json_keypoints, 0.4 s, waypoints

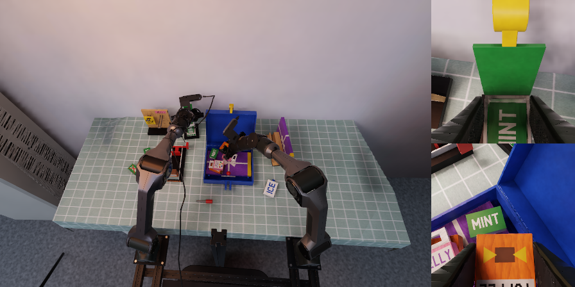R 408 7 107, 32 52 -79, 85 -53 0, 44. L 566 184 124, 61 7 -79, 13 -99 1, 36. Camera -126 20 1053, 50 3 -86, 2 -100 -2
{"right": {"points": [369.8, -55.0, 202.2, 381.2, 23.9, 107.0, 435.4, -9.8, 107.0]}, "left": {"points": [493.5, 175.1, 219.1, 570.2, 156.1, 124.6, 562.7, 211.5, 123.9]}}

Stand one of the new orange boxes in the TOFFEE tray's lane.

{"right": {"points": [365.0, -45.9, 211.1, 374.7, 19.6, 106.7, 428.7, -3.1, 114.3]}, "left": {"points": [492.6, 175.5, 222.4, 569.7, 152.2, 127.9, 561.2, 215.8, 127.0]}}
